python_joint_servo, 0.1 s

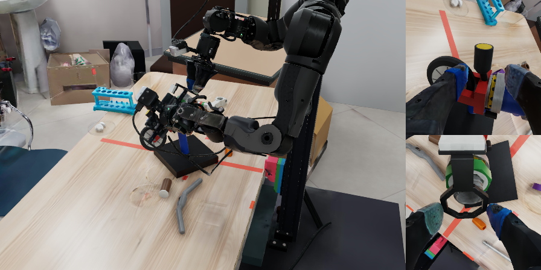R joints 44 23 -45 96 56 -13 -84, 310 2 228, 19 43 -88, 61 -75 -24, 45. L joints -14 -32 21 85 -69 -10 32, 382 102 190, 69 -60 -41, -32 -76 56, 37. Camera -55 1004 776, 27 -79 -55, -95 -32 0
right.servo_j([0.773, 0.409, -0.783, 1.679, 0.971, -0.233, -1.468])
right.gripper.move(0.045)
left.servo_j([-0.239, -0.564, 0.364, 1.476, -1.201, -0.167, 0.553])
left.gripper.move(0.037)

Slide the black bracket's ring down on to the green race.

right.servo_j([0.765, 0.413, -0.779, 1.668, 0.985, -0.239, -1.459])
right.gripper.move(0.000)
left.gripper.move(0.038)
